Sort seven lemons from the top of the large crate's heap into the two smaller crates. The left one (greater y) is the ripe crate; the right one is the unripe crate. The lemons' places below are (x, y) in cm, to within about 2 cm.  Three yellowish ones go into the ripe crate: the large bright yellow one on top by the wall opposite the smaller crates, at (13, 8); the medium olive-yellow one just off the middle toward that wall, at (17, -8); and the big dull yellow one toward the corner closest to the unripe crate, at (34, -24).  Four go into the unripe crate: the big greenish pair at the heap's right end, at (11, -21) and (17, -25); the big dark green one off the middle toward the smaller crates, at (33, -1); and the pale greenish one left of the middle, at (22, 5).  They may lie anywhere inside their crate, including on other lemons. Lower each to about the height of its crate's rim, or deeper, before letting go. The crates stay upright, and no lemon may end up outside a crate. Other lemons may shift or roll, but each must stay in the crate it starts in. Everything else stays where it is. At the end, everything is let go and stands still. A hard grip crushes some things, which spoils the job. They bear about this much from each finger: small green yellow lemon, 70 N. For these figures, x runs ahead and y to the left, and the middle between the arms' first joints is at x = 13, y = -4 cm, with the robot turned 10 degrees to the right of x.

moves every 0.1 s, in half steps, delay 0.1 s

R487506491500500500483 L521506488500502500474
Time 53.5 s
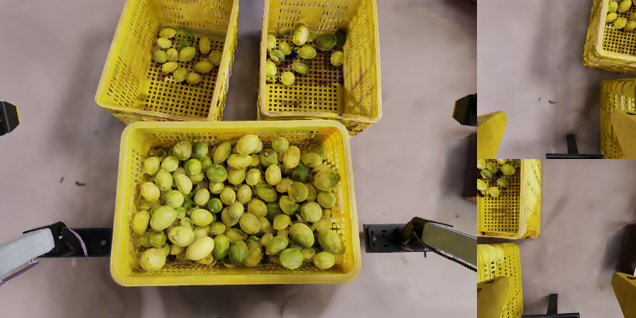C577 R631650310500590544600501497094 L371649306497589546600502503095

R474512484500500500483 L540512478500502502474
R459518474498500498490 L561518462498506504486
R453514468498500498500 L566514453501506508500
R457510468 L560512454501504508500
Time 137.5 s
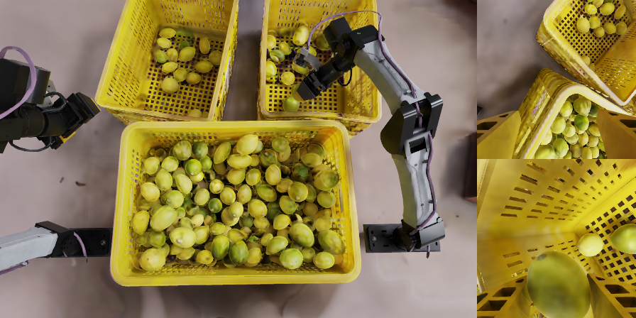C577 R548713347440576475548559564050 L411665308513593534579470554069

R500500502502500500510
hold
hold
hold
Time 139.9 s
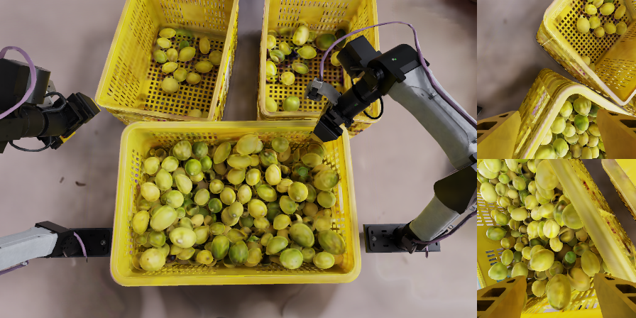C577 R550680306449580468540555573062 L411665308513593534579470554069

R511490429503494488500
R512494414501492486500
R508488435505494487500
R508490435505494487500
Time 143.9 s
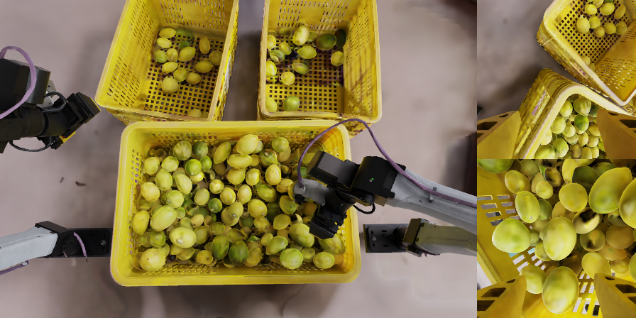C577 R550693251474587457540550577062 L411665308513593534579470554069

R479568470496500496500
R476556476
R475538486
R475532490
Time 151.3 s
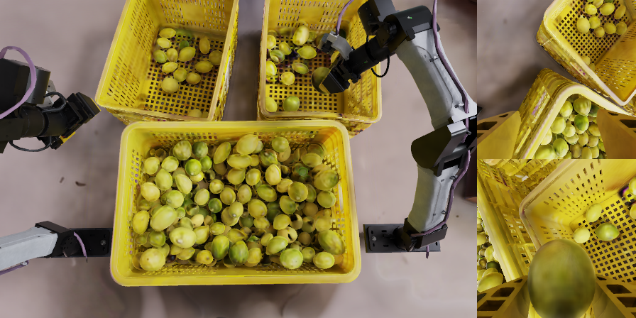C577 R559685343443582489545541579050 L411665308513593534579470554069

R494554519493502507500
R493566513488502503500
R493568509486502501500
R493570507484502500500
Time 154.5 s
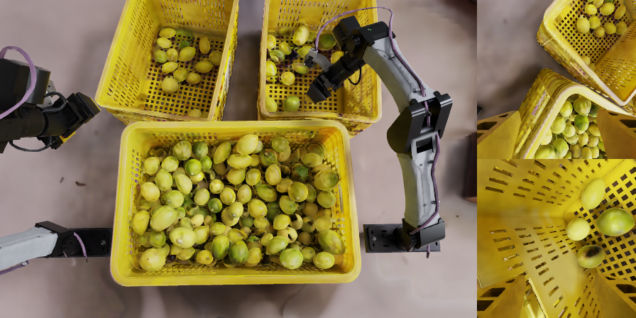C577 R557712346447581475549553569063 L411665308513593534579470554069

R504478502504500502500
R506456503506500503500
R512424501514500501500
R514394497522502498500
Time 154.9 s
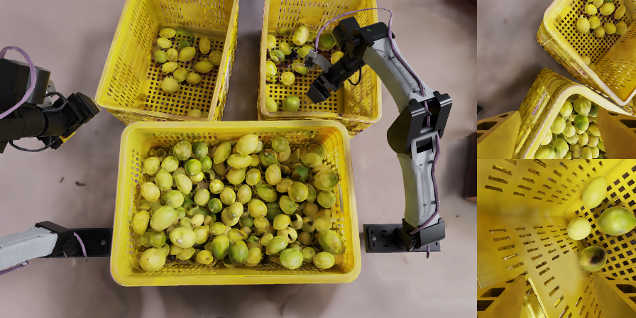C577 R557712346447581474549554568063 L411665308513593534579470554069

R514384495533504489500
R516392496542508480500
R514414503547510471500
R511436507549510467500
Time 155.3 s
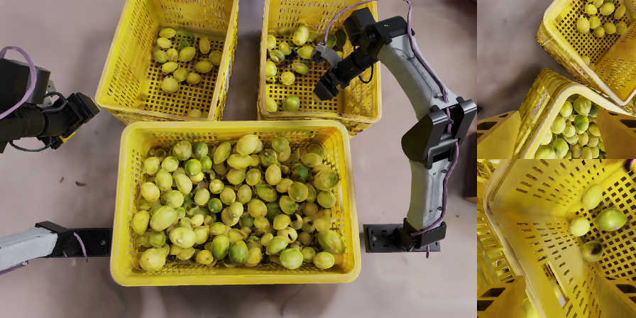C577 R559698343450585484552544573063 L411665308513593534579470554069

R511448513549512465500
R516448517551514465500
R520440520553516465500
R522432520555516464500
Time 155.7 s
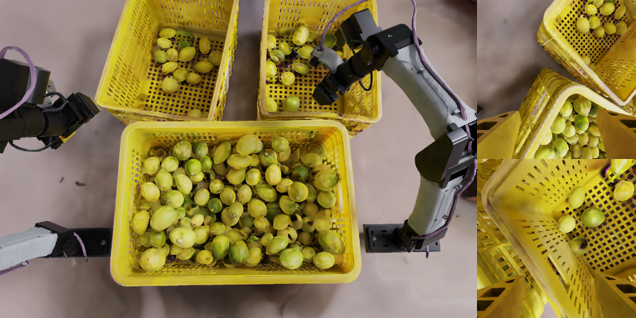C577 R559692340463593501558522578063 L411665308513593534579470554069

R522424518553516467500
R522422516549516469500
R522438518538514478500
R520456520527512485500
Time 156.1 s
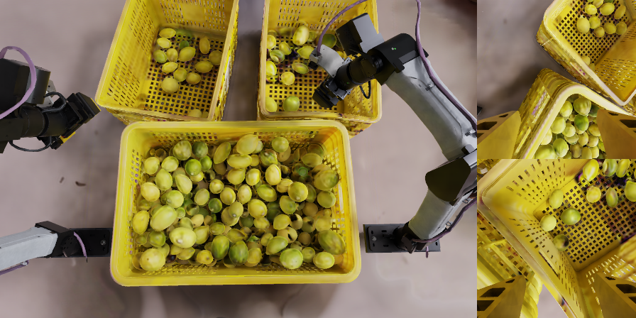C577 R559684339477595520562499579063 L411665308513593534579470554069

R520472520519510492500
R516478519516508494500
R514478517514506497500
R512474517514506497500
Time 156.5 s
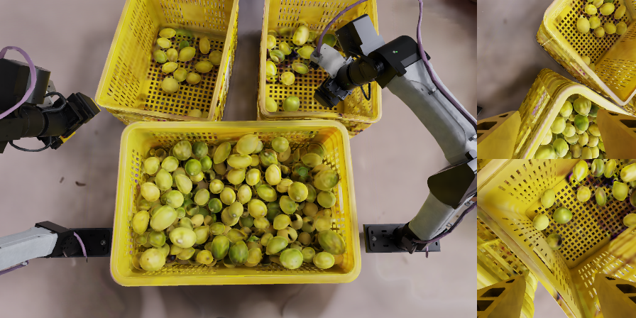C577 R560683339481595524563493577063 L411665308513593534579470554069

R508474515514506499500
R505478512510504501500
R503484508506502501500
R500494504
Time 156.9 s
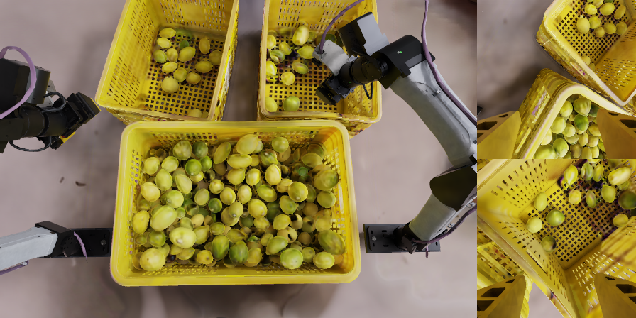C577 R562680341483594530565488575063 L411665308513593534579470554069

hold
hold
hold
hold
hold
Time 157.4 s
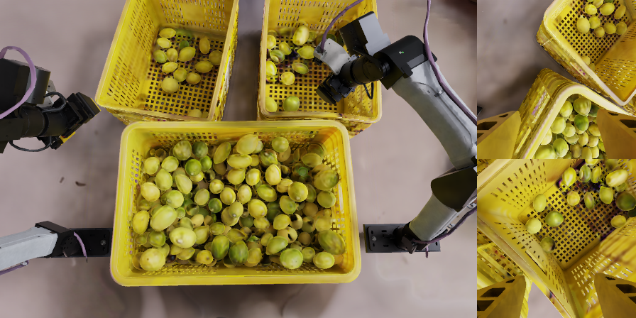C577 R562679341483594531565487575063 L411665308513593534579470554069

hold
R498506498
R500508498
R500508498
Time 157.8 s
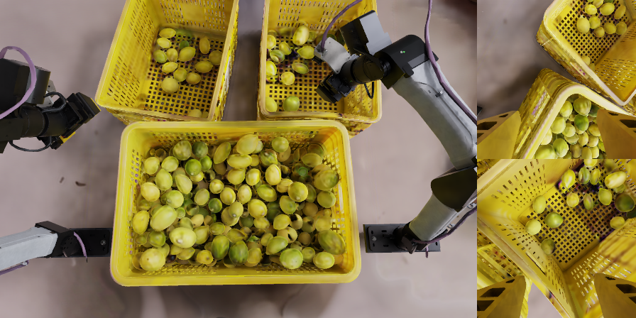C577 R562678342483593531565487575063 L411665308513593534579470554069

R500508498
R498508498
R498508500
R500506500
R500506500
R498506500
R498504498
hold
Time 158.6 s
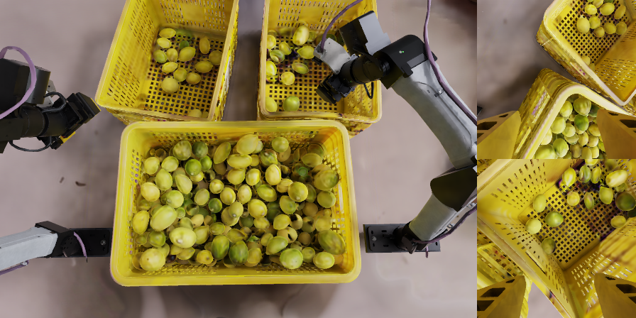C577 R562679341483594531565487575063 L411665308513593534579470554069

hold
hold
hold
hold
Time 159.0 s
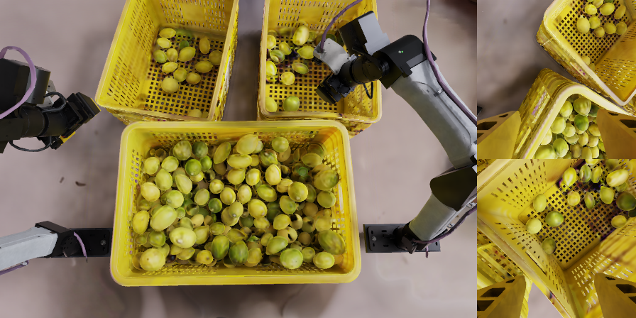C577 R562679341483594530565488575063 L411665308513593534579470554069

hold
hold
hold
hold
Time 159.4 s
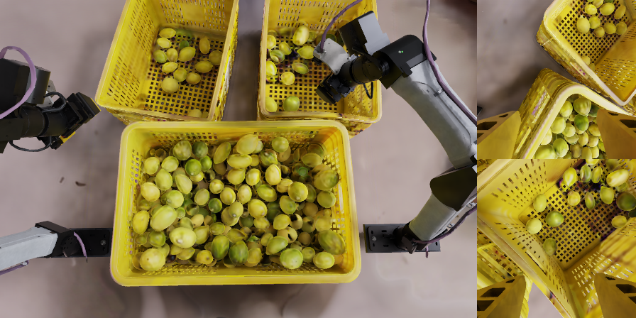C577 R561679341483594530565488575063 L411665308513593534579470554069

hold
hold
hold
hold
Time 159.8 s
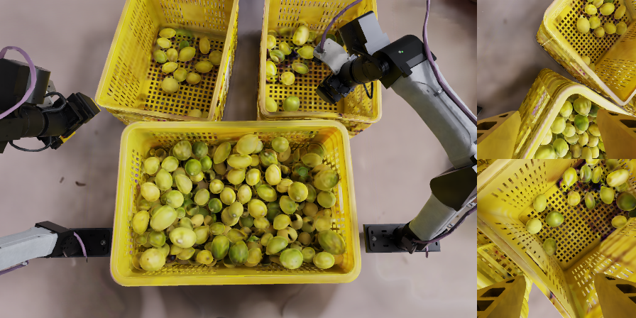C577 R561679341483594530565488575063 L411665308513593534579470554069

done
